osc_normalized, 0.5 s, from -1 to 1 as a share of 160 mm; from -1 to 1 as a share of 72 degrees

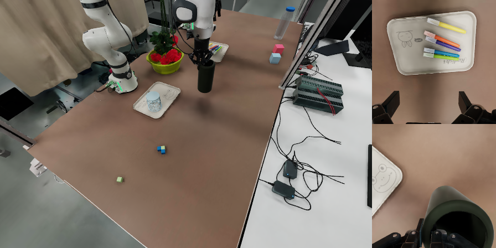R 496 -374 233, -2 1 -100, 74 67 -1, 15. L 358 198 267, 26 0 -97, -1 100 0, 88. Camera 820 -1090 765, -30 50 -81, 87 49 -2

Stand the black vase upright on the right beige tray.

[-0.186, -0.059, -0.004, -0.028, 0.012, -0.289, 1.00, 0.000, 0.000, 0.000, 0.000, 0.000, 0.000, -1.00]
